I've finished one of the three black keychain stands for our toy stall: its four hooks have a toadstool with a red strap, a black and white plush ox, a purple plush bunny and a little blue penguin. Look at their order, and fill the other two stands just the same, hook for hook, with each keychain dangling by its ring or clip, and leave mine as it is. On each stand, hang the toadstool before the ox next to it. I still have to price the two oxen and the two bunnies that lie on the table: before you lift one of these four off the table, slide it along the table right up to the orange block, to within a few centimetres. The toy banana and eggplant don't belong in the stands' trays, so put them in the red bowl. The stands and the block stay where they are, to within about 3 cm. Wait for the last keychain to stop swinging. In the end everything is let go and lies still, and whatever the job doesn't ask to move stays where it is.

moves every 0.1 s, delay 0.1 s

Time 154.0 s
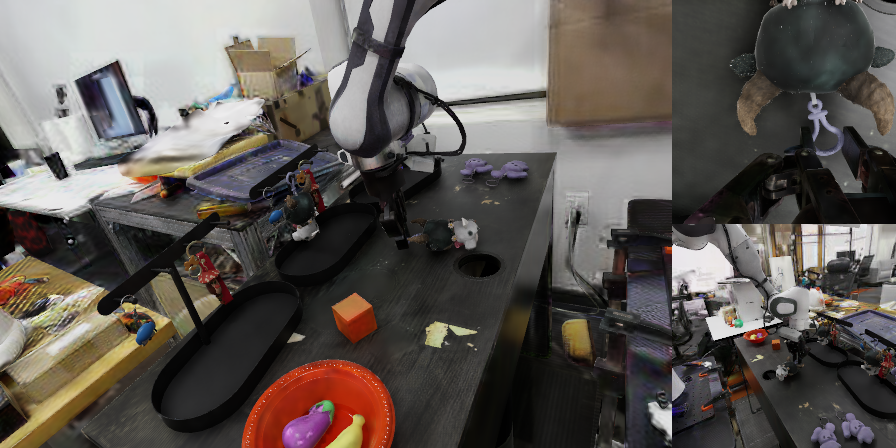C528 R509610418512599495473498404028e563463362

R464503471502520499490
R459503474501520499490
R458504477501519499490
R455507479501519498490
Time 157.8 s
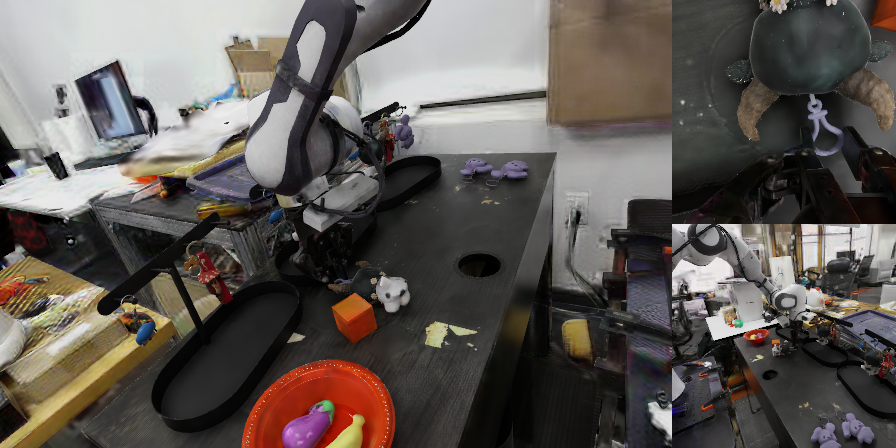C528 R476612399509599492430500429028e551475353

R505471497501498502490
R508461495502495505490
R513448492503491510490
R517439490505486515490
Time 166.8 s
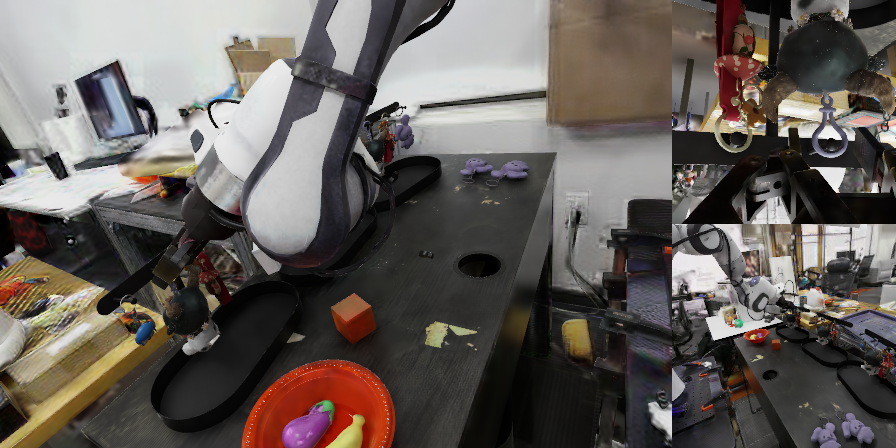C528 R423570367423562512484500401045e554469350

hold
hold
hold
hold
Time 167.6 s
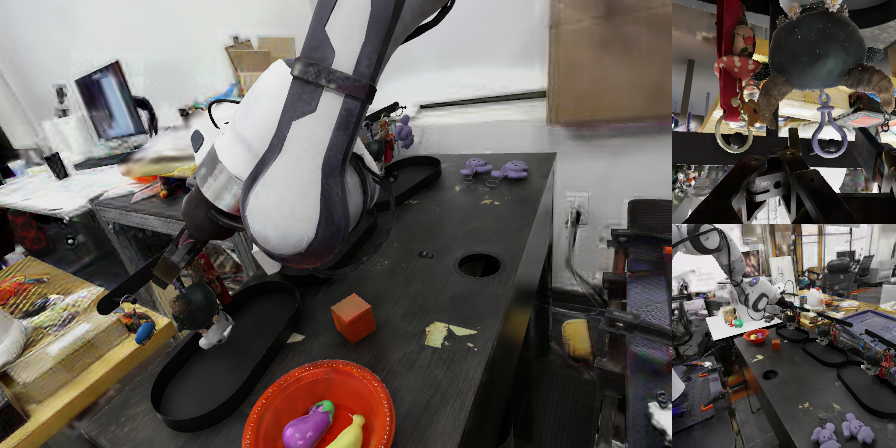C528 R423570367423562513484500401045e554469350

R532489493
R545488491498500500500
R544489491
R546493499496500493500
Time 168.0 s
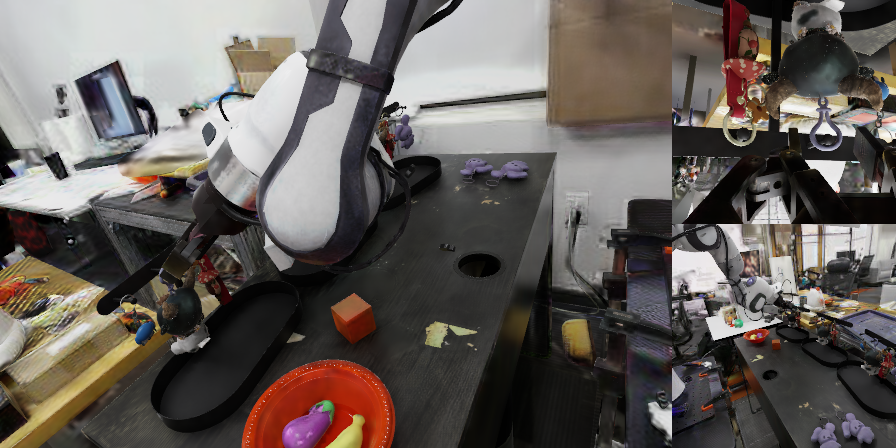C528 R428568366422561513483501401045e557466350

R547498507496500488500
R549503517495501483500
R550506523495501481500
R545506521496501483500
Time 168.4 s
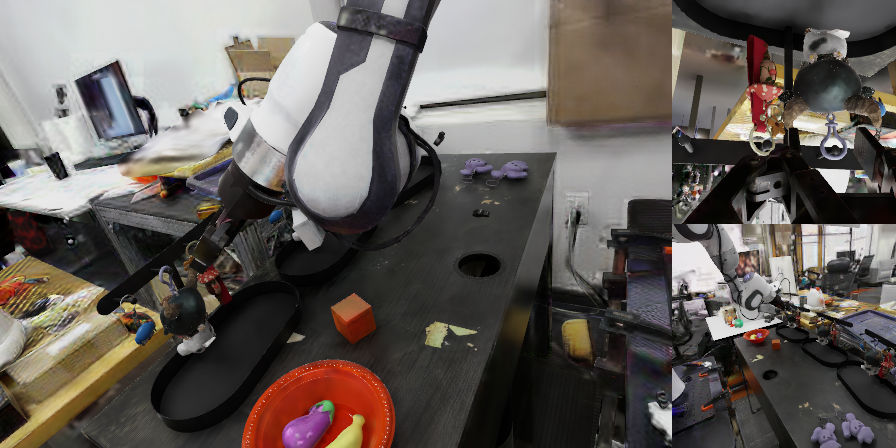C528 R439568369428568513483500402045e563459350

R545507522496501482500
R546510522496501481500
R544510522496501482500
R545509524496501482500
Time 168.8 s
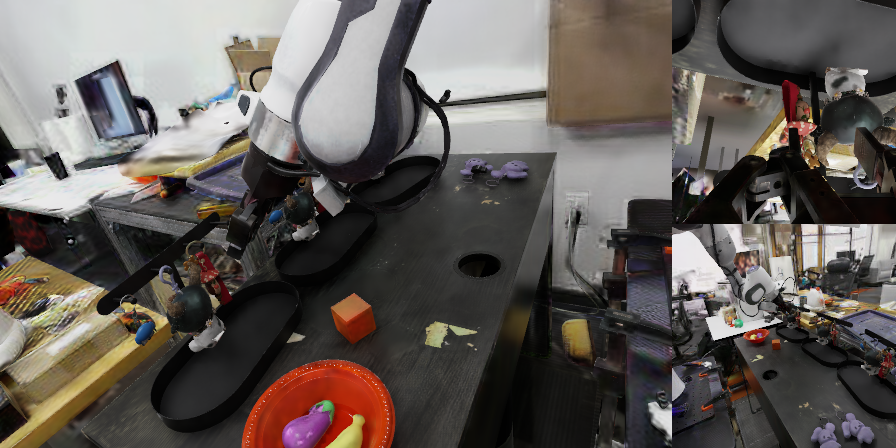C528 R449570377441580512480500402045e570453351

R546510525496500481500
R546510526496500481500
R547509527498499483500
R546509528499498484500
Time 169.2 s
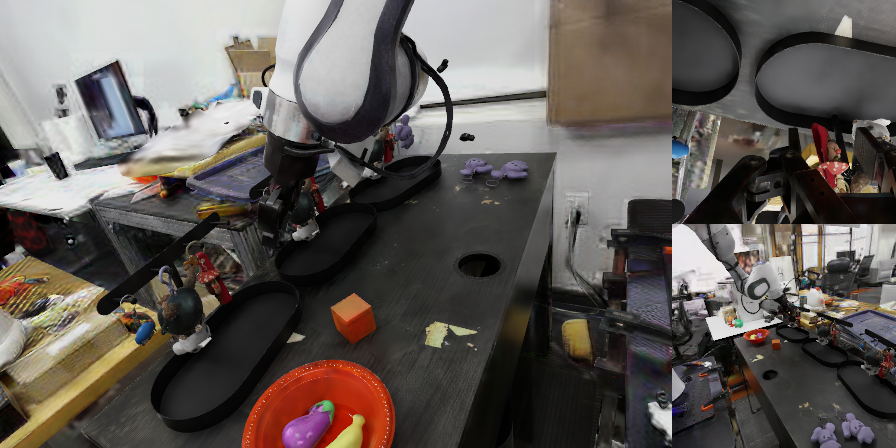C528 R460573385456589509478499403045e574449352

R547510529500497485500
R547511529502494487500
R547511529503492489500
R548511529504491491500
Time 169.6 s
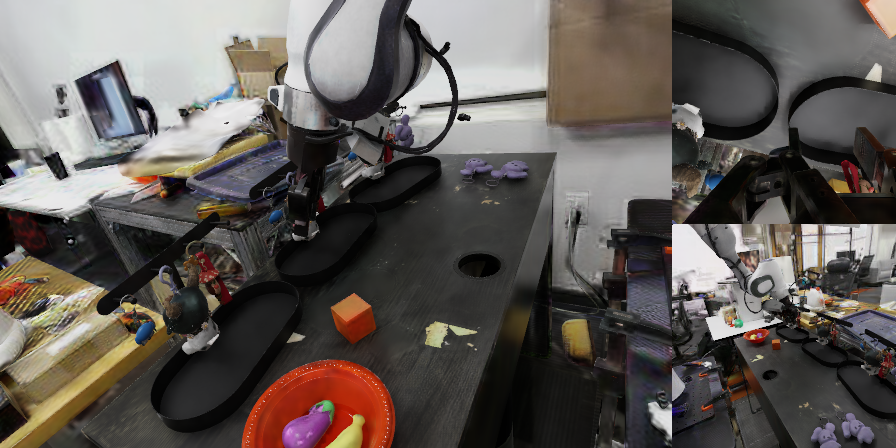C528 R471576394468594509480502402045e577448354

R538508521503492493500
R539507521503492494500
R540507521503491494500
R544508525504490493500
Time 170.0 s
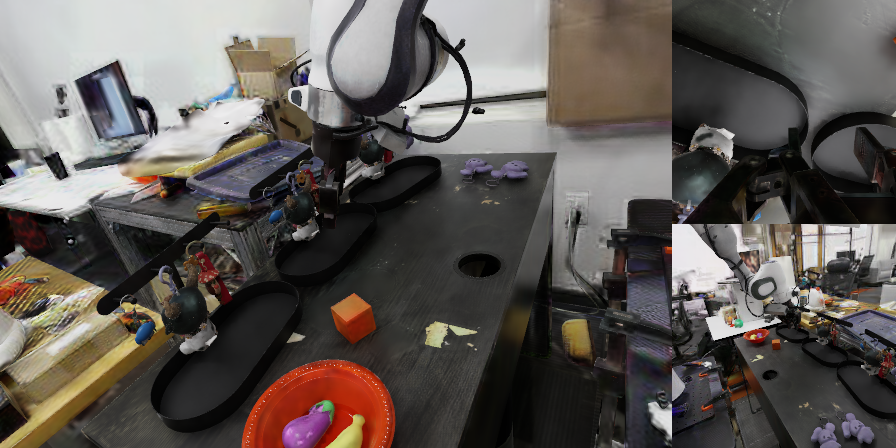C528 R480579401472595510486506401045e579447356

R536506520503492494500
R537506520503492494500
R538506521502492494500
R543507525503491493500
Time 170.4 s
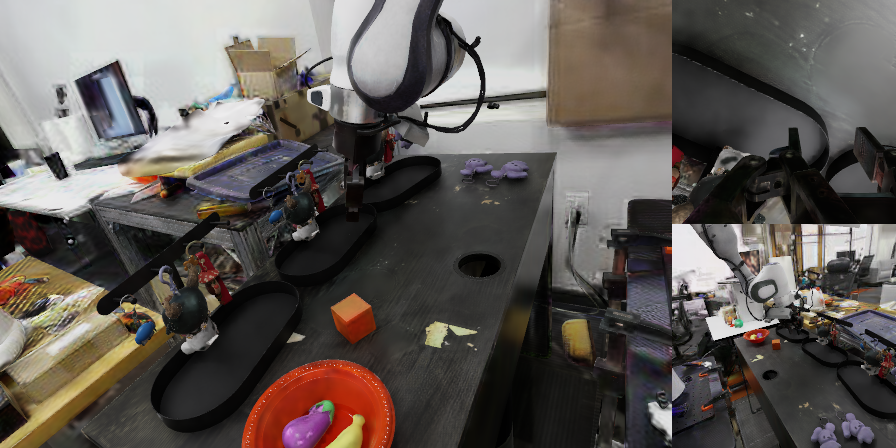C528 R490582409476596511494510401045e582447359

R536505520502493494500
R537505521502492494500
R538506521501492493500
R542507525501491493500
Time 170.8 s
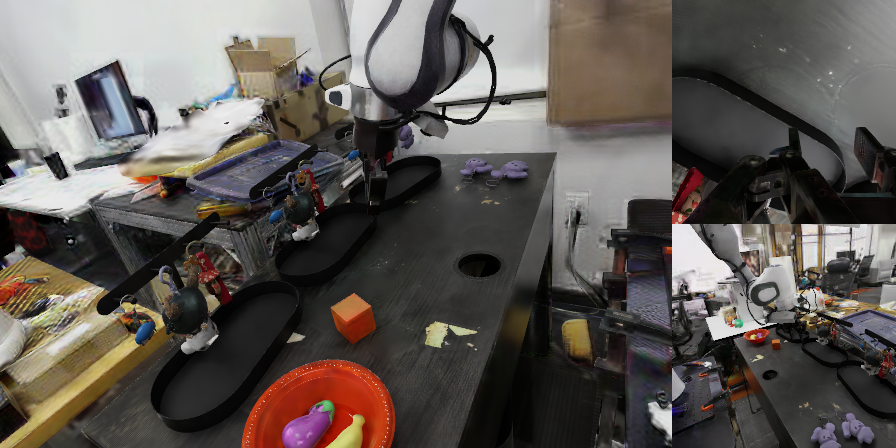C528 R499585417479597512501513401045e584446361

R536505520501493494500
R537506521501492494500
R538507521501492494500
R541508524501491493500
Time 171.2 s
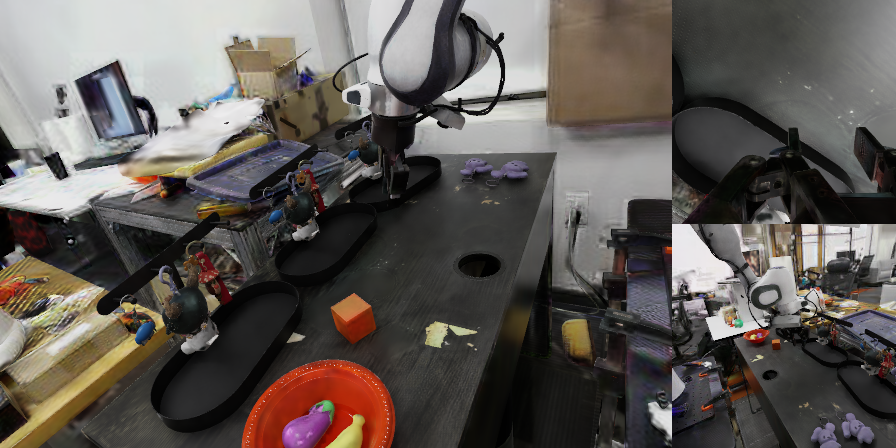C528 R509587424483598512508514401045e586446364

R534507519500493494500
R535508520500493494500
R536509521499492494500
R540511525499491494500
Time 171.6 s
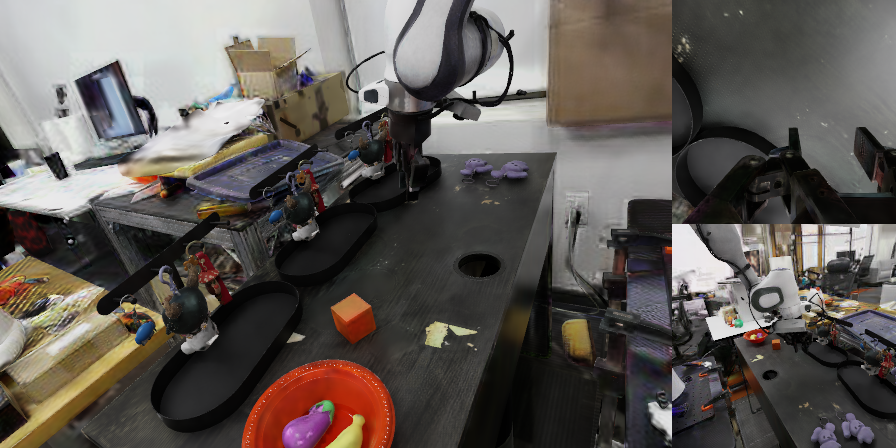C528 R518589431487598512514514402045e588446367

R533510521499493495500
R533512522499493495500
R533513522498492495500
R536515525498492495500
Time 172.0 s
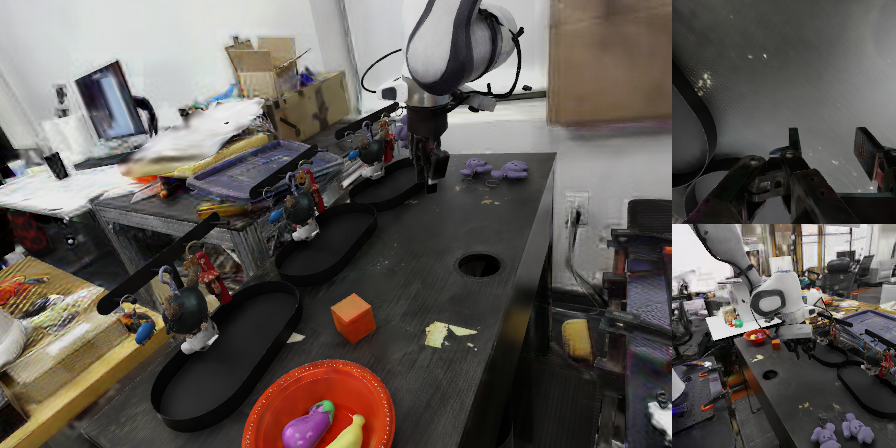C528 R528591438490599511521513403045e590447370

R528512521498493496500
R528512524498493496500
R527513525497492496500
R530514529497491495500
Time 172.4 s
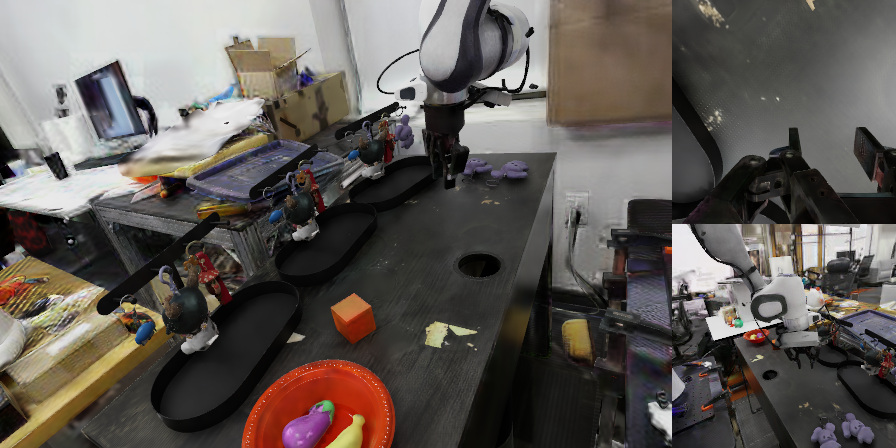C528 R538593444493599510527512404045e592448373

R524513524497493496500
R525513526497493497500
R526514526497492497500
R531515530496491497500
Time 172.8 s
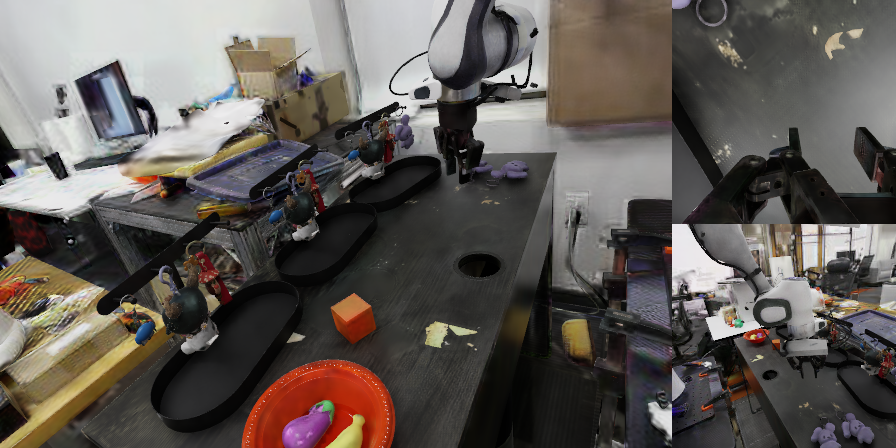C528 R547596452495600508533509406045e594450378

R524513524497493497500
R525513525497493497500
R526514526496492497500
R528515528496492497500
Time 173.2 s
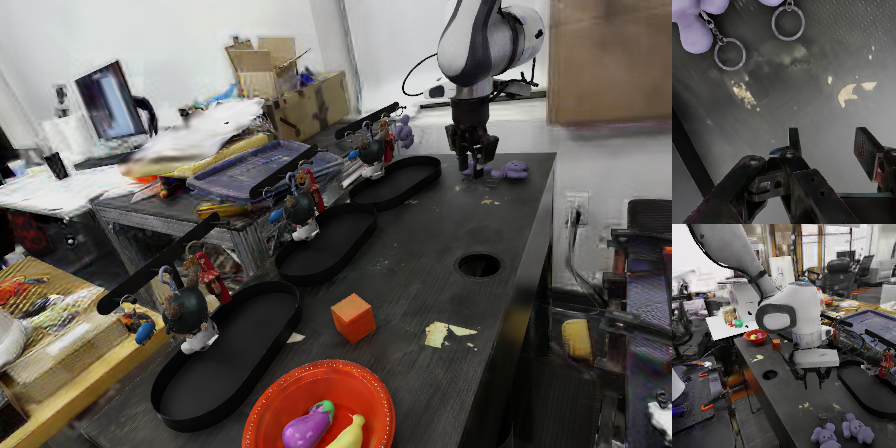C528 R556598459497600506539507408045e597452382

R524513525496493498500
R521513523496493498500
R517512519497494499500
R515511517497494499500
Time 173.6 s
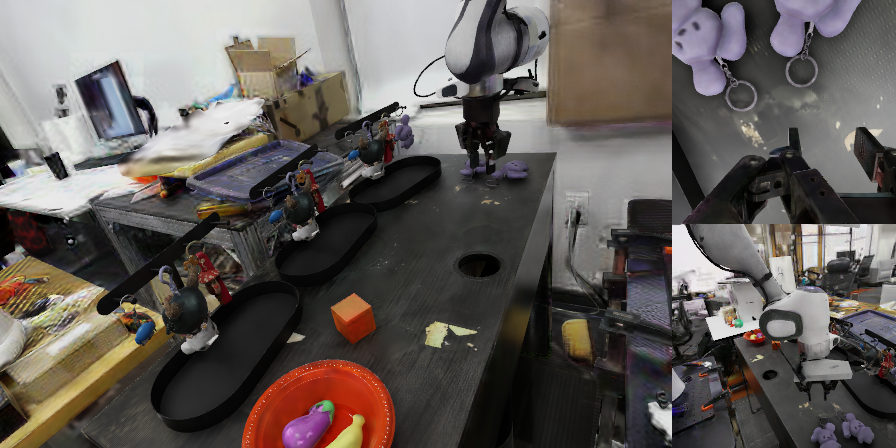C528 R564601465499600504545504411045e599454387

R513510515497495499500
R511509513497495499500
R509508512497496499500
R508508510497497499500
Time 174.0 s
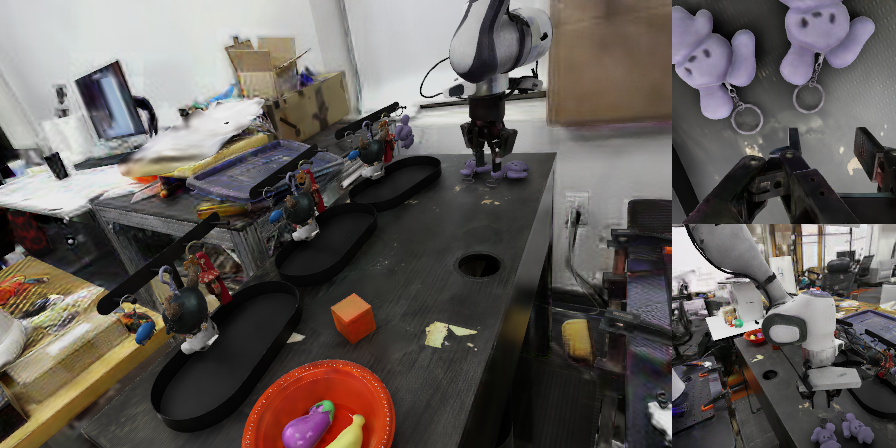C528 R569602469499600502548503412045e600456389

R507508509497497499500
R507508509498497499500
R507508509498497499500
R506507507498497500500
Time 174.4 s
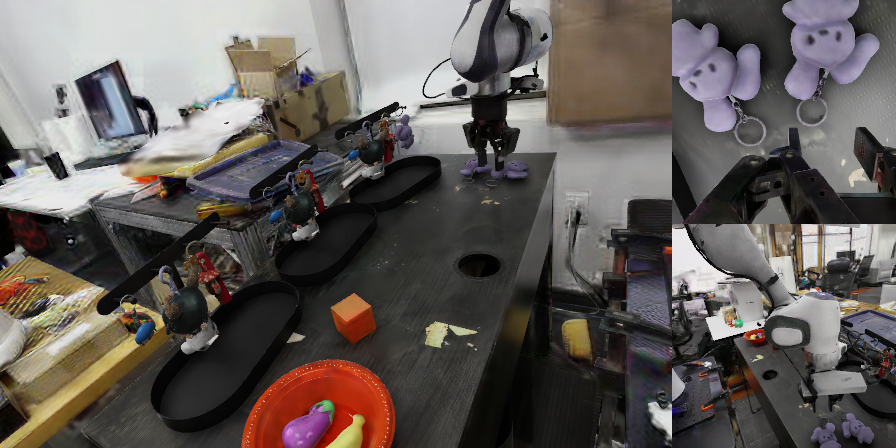C528 R571603471500600502550502413045e601457391

R504506505498498500500
R502505503
R501505502
R500505502
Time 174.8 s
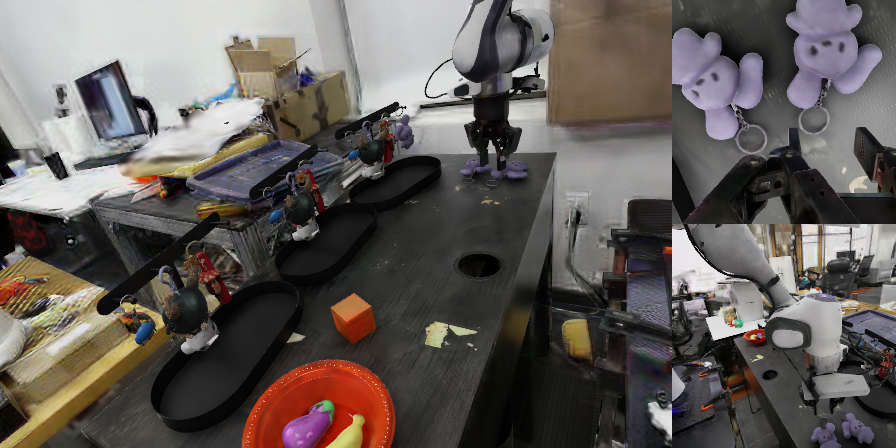C528 R572603472500600502551501414045e602458392

R500505502
R501504502
R501504502
R501502501
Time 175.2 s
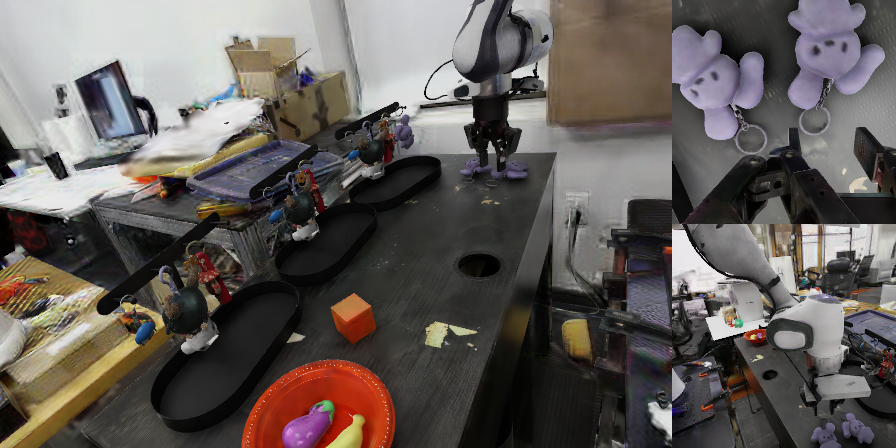C528 R572604473500600500552500414045e602459393

hold
hold
hold
hold
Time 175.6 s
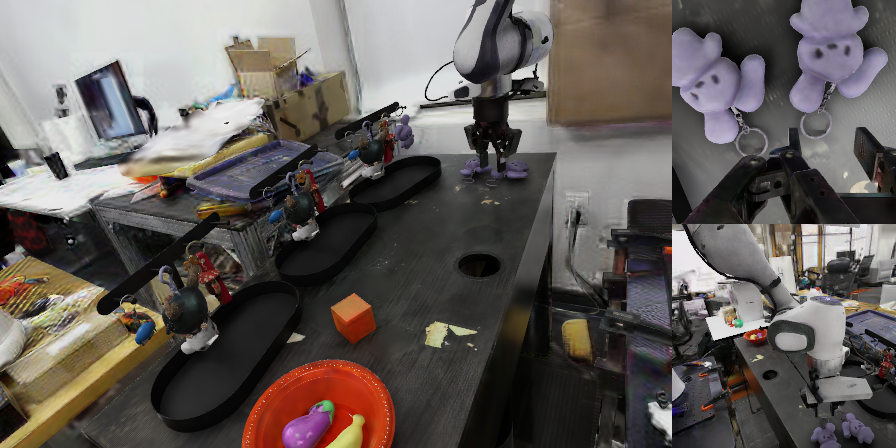C528 R572605473500600500552500415045e603459393

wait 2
R499503500500498499500
R497507500500496499500
R497513500500496500500
R497517500
R497516502
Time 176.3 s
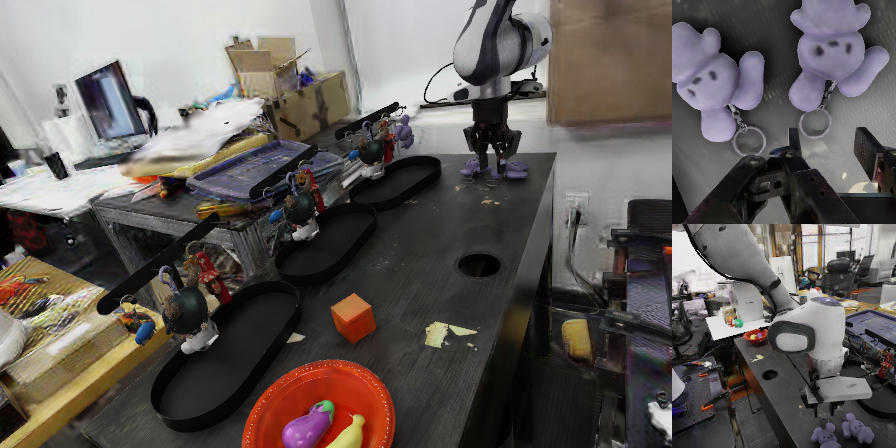C528 R572606472501600499553499415045e603460394

R498516504
R498514505
R498512506
R498511506502498501500
